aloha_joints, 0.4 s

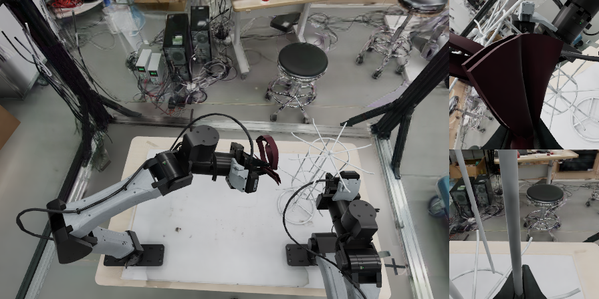R joints 1 6 34 -43 1 1, 180 -308 261, 97 1 -25, 1 -100 0, 2. L joints -59 81 80 -17 27 53, 159 -105 376, 4 -96 -27, -72 16 -68, 15. Camera -121 -15 962, 49 1 -87, 0 -100 -2
[-1.029, 1.417, 1.400, -0.295, 0.474, 0.927, 0.16, 0.022, 0.103, 0.589, -0.743, 0.014, 0.010, 0.03]

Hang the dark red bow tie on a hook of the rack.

[-1.036, 1.458, 1.397, -0.288, 0.509, 0.951, 0.00, 0.022, 0.103, 0.589, -0.743, 0.014, 0.010, 0.00]
